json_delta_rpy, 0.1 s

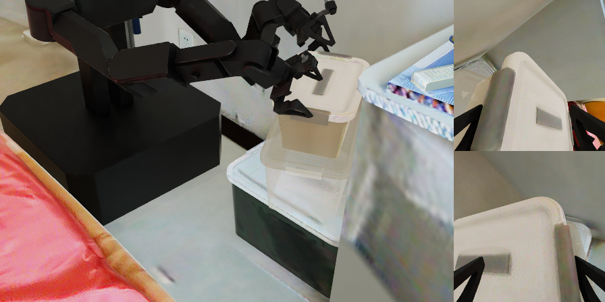R 701 101 598, 47 65 -60, 45 -76 -48, 100. L 590 285 614, 91 7 -40, 38 -50 78, 100. Camera 1434 -793 1263, -61 53 -59, 65 76 0

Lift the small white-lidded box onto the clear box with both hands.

{"right": {"position": {"x": 1.6, "y": -1.9, "z": -1.0}, "rotation": {"roll": 0.0, "pitch": -0.2, "yaw": -0.3}, "grip": 0.99}, "left": {"position": {"x": -0.3, "y": 0.3, "z": -1.9}, "rotation": {"roll": 0.1, "pitch": 0.1, "yaw": 0.0}, "grip": 0.99}}
